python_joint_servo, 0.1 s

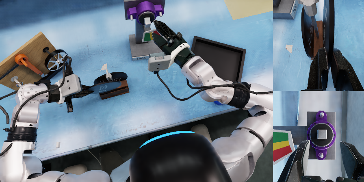R joints -51 -69 45 -39 -13 42 9, 374 -83 256, 91 42 -9, 10 -2 99, 43. L joints -43 68 -31 10 -35 3 -74, 283 148 132, 10 -77 -63, -99 -4 -10, 4. Camera 80 40 720, 27 -6 -96, -23 -97 0
right.servo_j([-0.898, -1.197, 0.793, -0.672, -0.230, 0.736, 0.151])
right.gripper.move(0.043)
left.servo_j([-0.746, 1.194, -0.539, 0.174, -0.607, 0.045, -1.285])
left.gripper.move(0.004)

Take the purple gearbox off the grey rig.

right.gripper.move(0.044)
left.servo_j([-0.780, 1.168, -0.570, 0.131, -0.586, 0.119, -1.249])
left.gripper.move(0.000)
